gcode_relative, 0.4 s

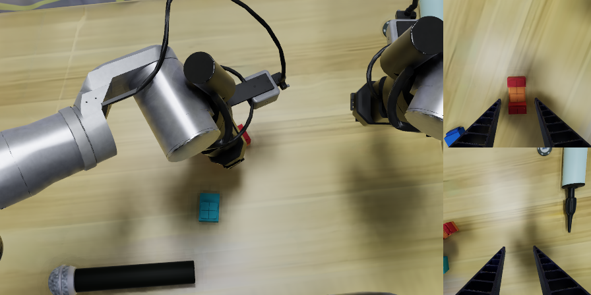R 378 -266 151, 24 -3 -97, -12 -99 0, 44. L 401 -47 57, 12 -31 -94, -93 -37 0, 53. Camera 153 -8 892, 27 -3 -96, -11 -99 0

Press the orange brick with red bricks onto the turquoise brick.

T1 G91 G1 X0.0 Y0.0 Z0.0 A0.0 B0.0 C0.0 S45.0
T2 G91 G1 X-0.3 Y-0.1 Z-15.9 A0.2 B-0.3 C0.5 S46.7
